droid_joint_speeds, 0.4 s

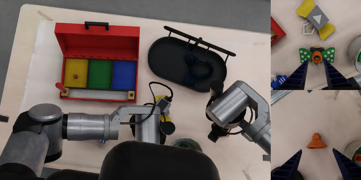R joints -34 -47 52 -95 -44 88 79, 262 -276 76, -15 -26 -95, -87 49 0, 81. L joints -43 15 -74 -89 31 82 35, 218 -19 55, 9 -5 -100, -47 -88 0, 42. Camera 137 10 1222, 18 2 -98, 14 -99 0

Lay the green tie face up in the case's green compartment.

[0.00, 0.00, 0.00, 0.00, 0.00, 0.00, 0.00, 0.21, -0.02, -0.02, -0.06, 0.10, 0.02, -0.10, -0.01, 0.59]
